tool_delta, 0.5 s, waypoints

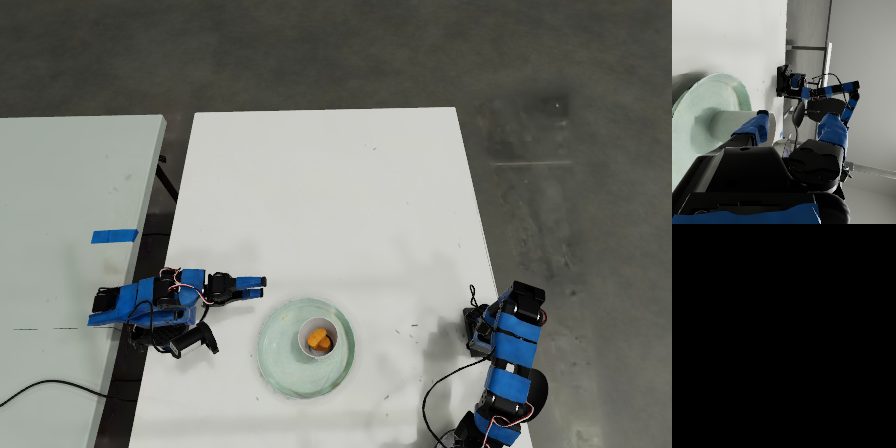R 213 750 -48, -20 84 -51, -69 25 68, 25. L -149 687 232, 95 30 10, 30 -95 4, 48. Camera 844, 0 88 47, 100 1 0

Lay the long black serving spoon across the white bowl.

R493496513500498496475 L500500500500500500501
